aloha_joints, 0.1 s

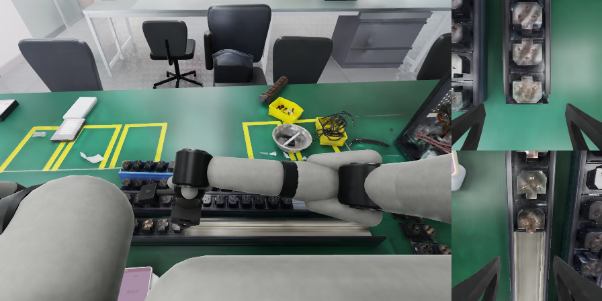R joints -35 -1 -76 -99 1 82 -35, 345 163 131, 0 19 -98, 100 1 0, 49. L joints 7 76 4 -70 8 -41 -81, 351 505 111, -1 -44 -90, -100 0 1, 75. Torso joints 698. Base. Camera 62 60 670, 70 0 -72, 0 -100 0
[0.129, 1.326, 0.069, -1.223, 0.134, -0.720, -1.408, 0.83, -0.619, -0.014, -1.328, -1.731, 0.015, 1.438, -0.612, 0.55, 0.698, 0.000, 0.000, 0.000]

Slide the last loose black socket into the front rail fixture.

[0.116, 1.331, 0.048, -1.217, 0.137, -0.724, -1.407, 0.84, -0.629, -0.014, -1.328, -1.727, 0.046, 1.437, -0.593, 0.56, 0.698, 0.000, 0.000, 0.000]
